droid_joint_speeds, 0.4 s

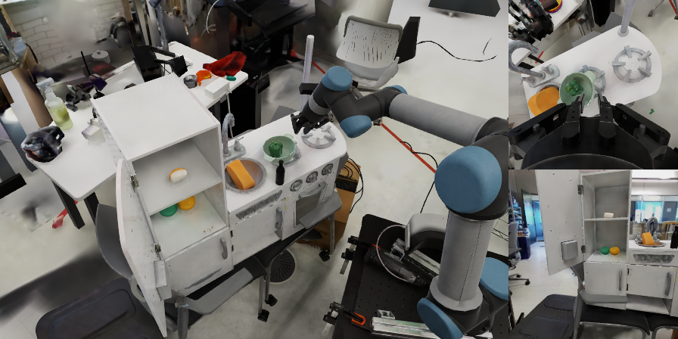R joints -216 -73 92 -131 -87 20, 636 -281 434, 34 -18 -92, -79 -58 -18, 26. Camera 371 689 1312, 28 -62 -74, -91 -42 0

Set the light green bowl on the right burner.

[-0.01, 0.06, 0.03, -0.08, 0.01, -0.05, 0.70]
